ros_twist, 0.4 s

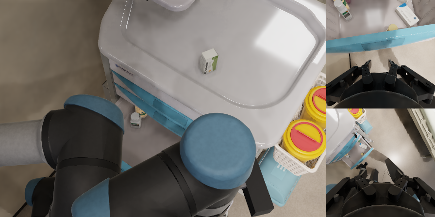R 328 -254 308, -2 1 -100, -66 -75 1, 85. L 389 34 -294, 33 -5 -94, -15 -99 0, 52. Camera 174 -299 973, 38 27 -88, 58 -81 0

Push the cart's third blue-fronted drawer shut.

right_twist: {linear: {x: 0.000, y: 0.000, z: 0.000}, angular: {x: 0.00, y: 0.00, z: 0.00}}
right_gripper: {position: 0.085}
left_twist: {linear: {x: 0.034, y: -0.002, z: -0.002}, angular: {x: 0.00, y: -0.07, z: 0.05}}
left_gripper: {position: 0.052}
